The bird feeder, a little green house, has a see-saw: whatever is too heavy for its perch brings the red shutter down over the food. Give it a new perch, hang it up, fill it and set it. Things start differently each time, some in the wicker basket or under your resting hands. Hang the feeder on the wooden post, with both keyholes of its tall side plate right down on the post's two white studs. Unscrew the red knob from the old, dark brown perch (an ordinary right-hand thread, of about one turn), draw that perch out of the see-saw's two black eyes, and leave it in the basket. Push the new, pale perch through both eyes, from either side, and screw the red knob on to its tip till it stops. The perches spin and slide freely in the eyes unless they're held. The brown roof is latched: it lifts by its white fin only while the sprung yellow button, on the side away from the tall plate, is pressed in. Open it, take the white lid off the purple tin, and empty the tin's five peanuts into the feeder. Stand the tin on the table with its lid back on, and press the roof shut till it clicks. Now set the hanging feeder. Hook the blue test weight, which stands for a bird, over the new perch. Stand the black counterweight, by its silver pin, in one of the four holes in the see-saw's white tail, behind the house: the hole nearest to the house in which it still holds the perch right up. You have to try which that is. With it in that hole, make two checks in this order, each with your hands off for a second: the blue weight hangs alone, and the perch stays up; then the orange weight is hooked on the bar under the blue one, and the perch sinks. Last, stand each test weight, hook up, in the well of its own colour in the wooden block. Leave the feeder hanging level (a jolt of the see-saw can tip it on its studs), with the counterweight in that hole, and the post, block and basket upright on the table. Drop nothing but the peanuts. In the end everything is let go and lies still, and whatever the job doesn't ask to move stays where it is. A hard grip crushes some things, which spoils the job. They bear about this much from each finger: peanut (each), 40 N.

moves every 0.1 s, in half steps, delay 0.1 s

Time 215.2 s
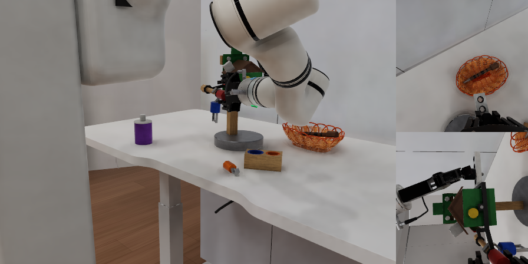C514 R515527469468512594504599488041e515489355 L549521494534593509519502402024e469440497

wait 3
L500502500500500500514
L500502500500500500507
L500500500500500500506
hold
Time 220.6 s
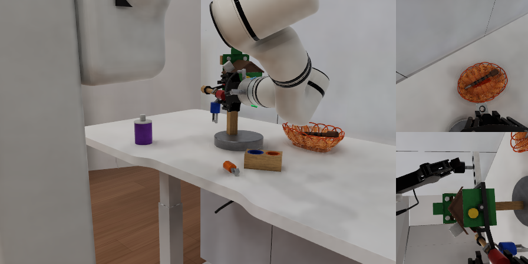C514 R515527469468512594504599488041e515489355 L554515496535593508519502402024e472437492

L502498496
hold
hold
L500502498
L500504498500498498490
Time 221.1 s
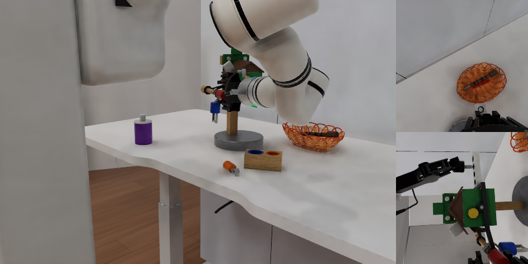C514 R515527469468512594504599488041e515489355 L554515495535593508519501402024e472437492

L500508500
L498510504
L498512506
L498514502
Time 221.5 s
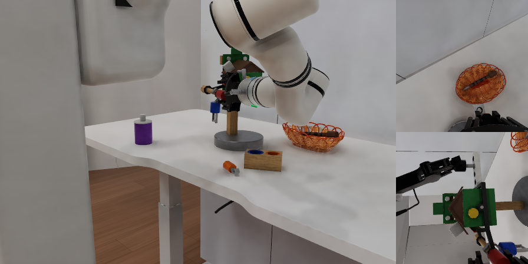C514 R515527469468512594504599488041e515489355 L554516495536593508519501402024e472438492

L498514502
L498514502
L500500500
L500500500
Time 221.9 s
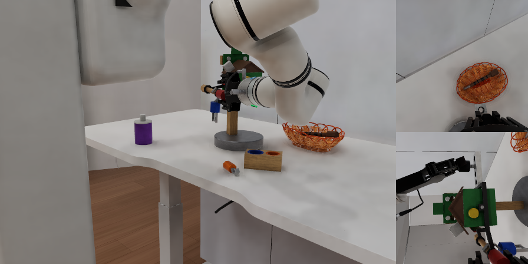C514 R515527469468512594504599489041e515489355 L554518495536593509520502402024e472439492

hold
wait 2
L500506500
L500510500
L500512500
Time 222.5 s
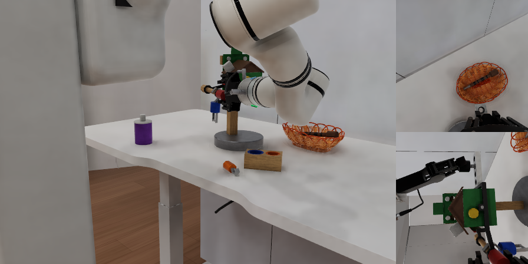C514 R515527469468512594504599489041e515489355 L554519495536593509520501402024e472439492

L500512500
L500512500500500502490
L500512500
L500510498
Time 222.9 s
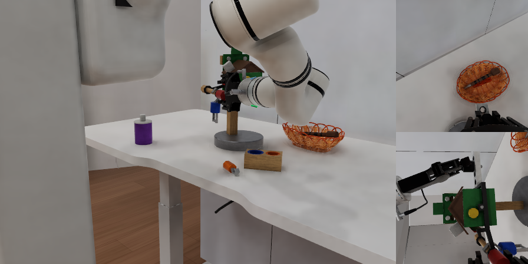C514 R515527469468512594504599488041e515489355 L554521496535593508520501402024e472440491

L500506498
hold
hold
hold
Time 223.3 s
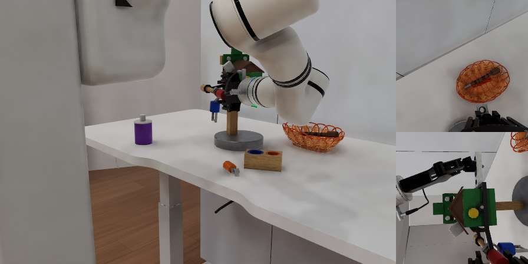C514 R515527469468512594504599488041e515489355 L554522496535593509520502402024e472440491

L500500500
hold
hold
L498498500
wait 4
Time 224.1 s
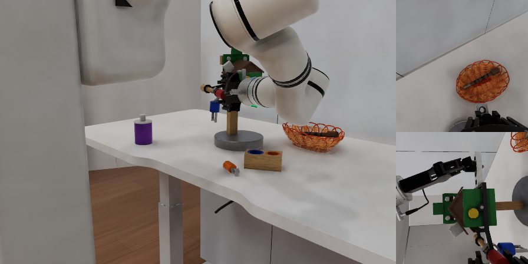C514 R515527469468512594504599488041e515489355 L554521495535593509519502402024e472440491

L500500500500500500514
L500500500500500500507
L500500500500500500505
hold
hold
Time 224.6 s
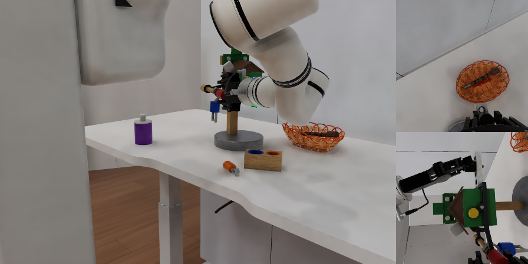C514 R515527469468512594504599488041e515489355 L554521495535593508520502402031e472440491

hold
R500504500
R502508502
R504510502
R504508502
R502504502
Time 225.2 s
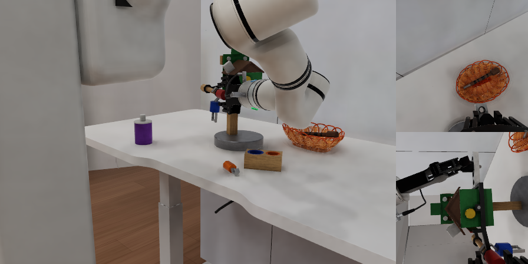C514 R515529469468513594504599488041e515489356 L554521495535593508520501402031e472440491

hold
hold
hold
R512496474 L496490500
R521492446 L492482498
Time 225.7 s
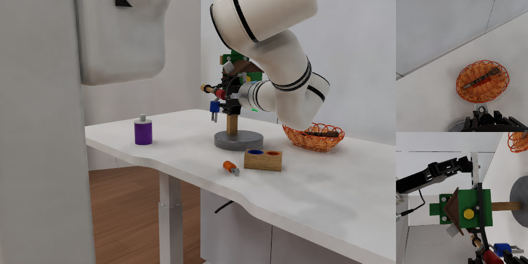C514 R515528468467512594504599489041e515488355 L554521495535593508519501402031e472440492

R521498444 L494482502
R510508464500494488500 L494462504
R504518476500488476500 L494438504
R504518484500490478500 L500438502
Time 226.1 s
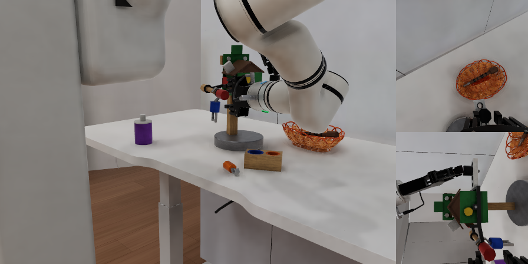C514 R518529460465515593513599489041e516486352 L552514495534594508520501402031e471436494

R502518484500490478479 L500438500
R502522480500488474479 L496432496
R504518484498490478485 L500440498
R504520482498488476500 L502470500
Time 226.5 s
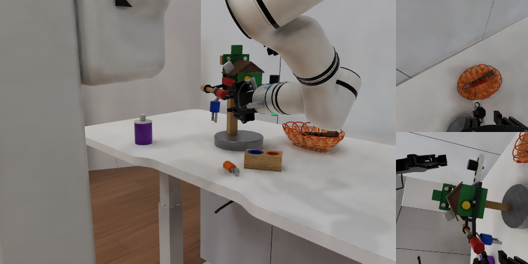C514 R519533456462520590529595491021e519485352 L551502495535593508520501402031e471431495

R504524478500484468500 L502492500
R506528472500484466500e508496500
R506528472500484466500e504496498 L500496496
R504530474498484466500 L500496496
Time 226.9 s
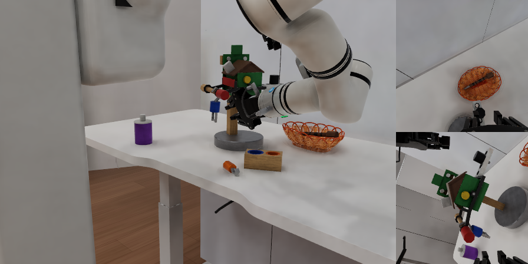C514 R519537452458528586549587495020e521484351 L551501495535593509520502402031e470429495

R504528474498482466500
R506528474500484464500
R504528474500484464500
R504530472498484466500
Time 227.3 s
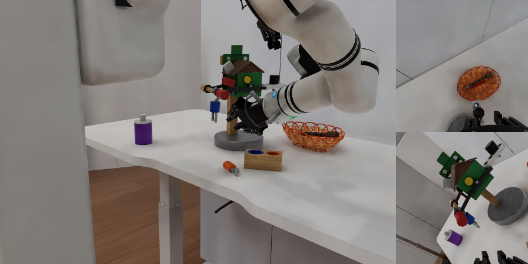C514 R520543447457541581572569504020e522482349 L551501495535593508520502402031e470429495

R504530470498484466500
R504530470498484464500
R504532470498484464500
R506530472498484466500
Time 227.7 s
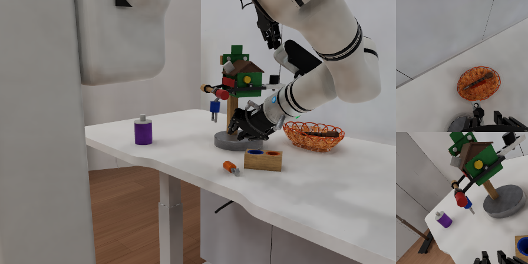C514 R521548442459552575586549513020e522480346 L551501495535593508520502402031e470429495

R506530472498484466500
R504530472500484464500e478500484
R504530470500484466500e474500484
R506526474500486470500
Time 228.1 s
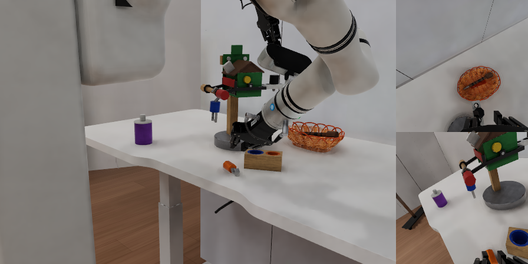C514 R522554437465561570593526524020e519479343 L551501495535593508520502402031e470429495

R506522480498488474500
R504520482498492478500
R500512488500496486500
R500510488500496490500
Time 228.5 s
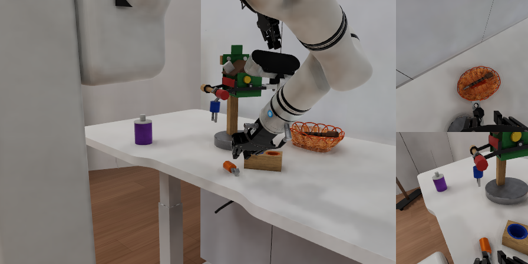C514 R523557434470566568595513530020e517479341 L551501495535593508520502402031e470429495

R500510490500494490500
R500512488498494488500
R500510488498496488500
R502510488500496490500
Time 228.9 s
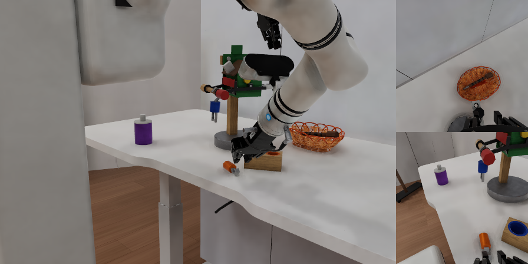C514 R523558432473569567594504534020e515479340 L551501495535593508520502402031e470429495

R502510488500494490500
R502508492498498494500
R500504496
R500504496
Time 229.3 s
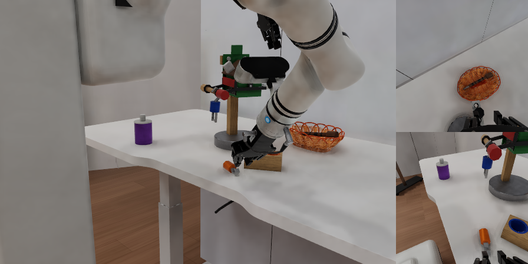C514 R523560431475570567593500535020e514478339 L551501495535593508520502402031e470429495

R498502496
R498502496
hold
hold
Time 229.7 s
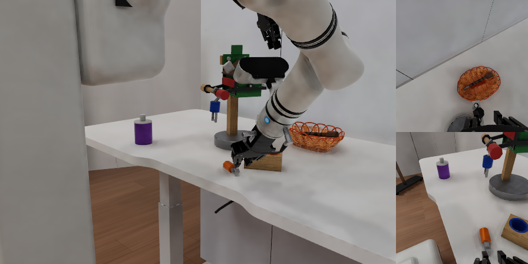C514 R523560431475570566593500535020e514479339 L551501495535593508520502402031e470429495

hold
R498508508500496500500
R496516518
R492516524
R492516520
R494514516
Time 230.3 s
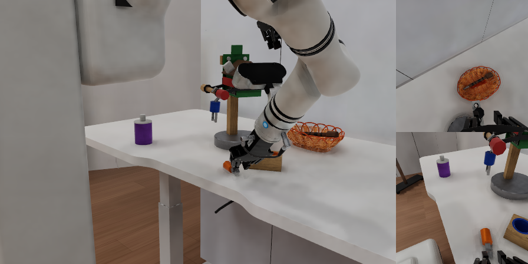C514 R522563434474571566593500537020e515480342 L551501495535593508520502402031e470429495

R496510514
R496508512
R496508512
R496508512
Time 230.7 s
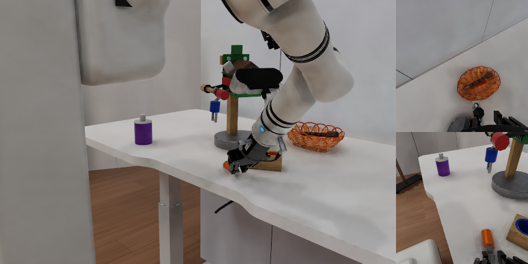C514 R521565436474571566593500537020e515482344 L551501495535593508520502402031e470429495

R496506512
R498506510
R498502506502498498480
R500500504502498498480
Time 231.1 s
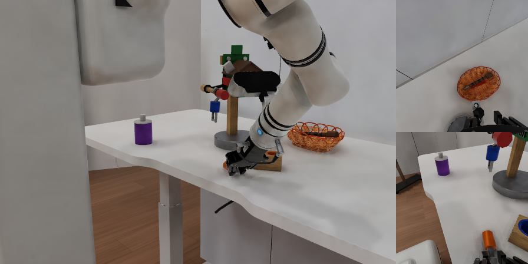C514 R521567437474571566593500537011e515483345 L551501495535593508520502402031e470429495

R500498502500500500490
R500498502500500502492
R500500502500500500492
R500500502500500500492
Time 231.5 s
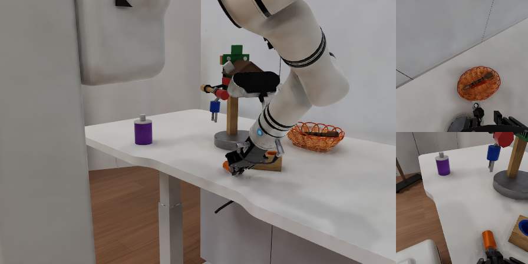C514 R521567437473571566593500538009e515483345 L551501495535593508520502402031e470429495

hold
hold
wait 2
R500484500 L488498496502510488500
R500468500 L474496490504522476500
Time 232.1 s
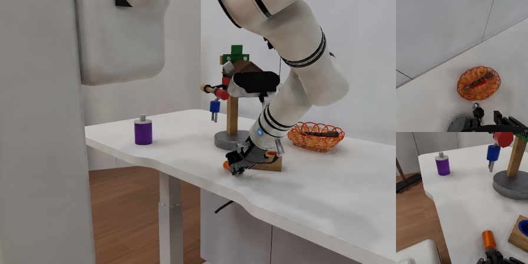C514 R521565438473570566593500537009e515482344 L551500493539592508516501401031e466430499

R496462500494510506492 L462498502504524472500
R492466500486520516492 L462498508504522470500
R488468504482522516492 L466496500504524470500
R486470506482520516492 L466496498504524470500
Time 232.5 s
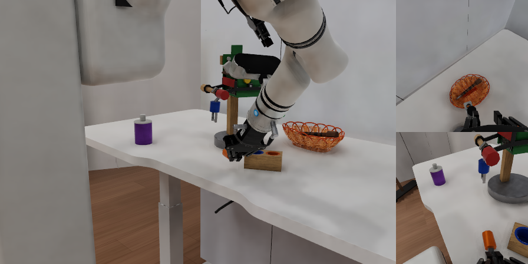C514 R519558438474573563596513524009e516480342 L544499490558581500497503400031e450435515

R484470508484518516492 L468496496502522470500
R486474508482520516492 L466498496502524470500
R486474510482522516492 L466498496504524470500
R488474512484522516491 L464498496502522472500
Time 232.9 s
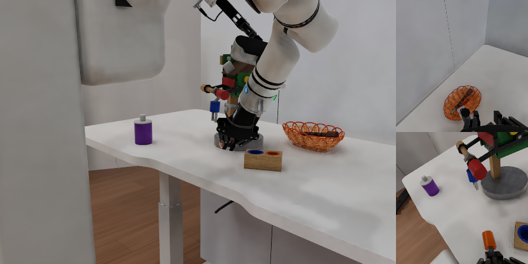C514 R515552440474577558596529505009e519480343 L538497488574567490479508403031e431443522

R486474512484522516491 L462498494502522472500e400550505
R484474514484522516491 L462498496502522470500e402540499
R482474516484520516491 L462498494500522470500
R484476516484520516491 L462498494500522472500
